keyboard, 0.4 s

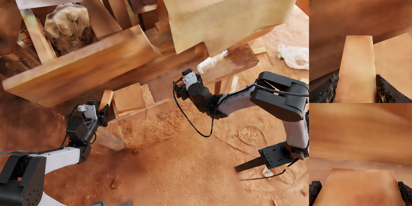R 26 774 464, -41 30 86, 89 -6 45, 82. L -342 766 348, 21 33 92, 98 -6 -21, 41. Camera 839, -12 90 41, 99 13 0

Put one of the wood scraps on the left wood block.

R> x40 L> d33 r4 w15 i2 e16 x25
